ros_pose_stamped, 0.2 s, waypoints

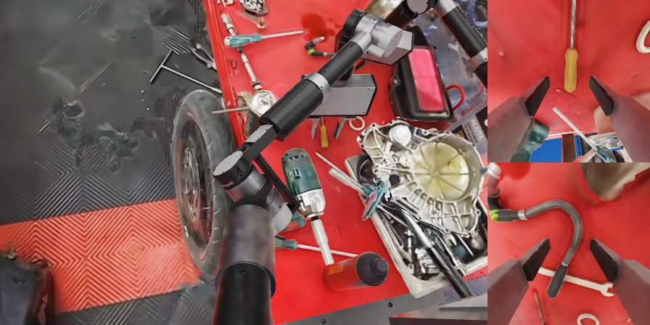R 660 -87 32, 21 5 -98, -32 -94 -12, 47. L 480 33 29, -29 -2 -96, -19 -98 8, 48. Camera 148 388 835, 34 -17 -93, -21 -97 10
right_pose: {position: {x: 0.6600, y: -0.0871, z: 0.0317}, orientation: {x: -0.980, y: 0.165, z: -0.098, w: 0.042}}
right_gripper: {position: 0.0466}
left_pose: {position: {x: 0.4802, y: 0.0329, z: 0.0289}, orientation: {x: 0.984, y: -0.100, z: -0.147, w: 0.025}}
left_gripper: {position: 0.0479}

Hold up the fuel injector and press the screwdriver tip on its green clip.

right_pose: {position: {x: 0.6591, y: -0.0879, z: 0.0240}, orientation: {x: -0.981, y: 0.164, z: -0.097, w: 0.038}}
right_gripper: {position: 0.0360}
left_pose: {position: {x: 0.4799, y: 0.0324, z: 0.0209}, orientation: {x: 0.984, y: -0.100, z: -0.146, w: 0.025}}
left_gripper: {position: 0.0363}
